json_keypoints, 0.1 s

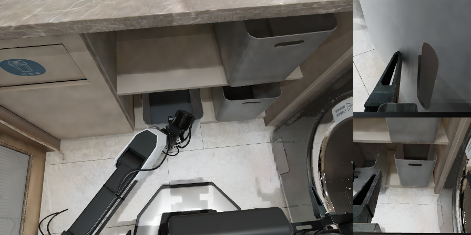R 132 -331 618, 98 3 -19, 3 -100 0, 101. L 462 18 232, 59 -1 -81, 81 2 59, 48. Camera 117 40 1183, 36 -3 -93, -9 -100 0
{"right": {"points": [14.3, -334.4, 640.7, 130.3, -270.5, 617.8, 133.9, -391.4, 618.3]}, "left": {"points": [391.7, 19.0, 329.3, 489.7, 18.8, 252.2, 434.8, 17.2, 212.4]}}

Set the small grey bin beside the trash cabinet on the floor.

{"left": {"points": [389.8, 19.9, 326.2, 484.6, 19.6, 246.6, 435.7, 18.8, 211.2]}}
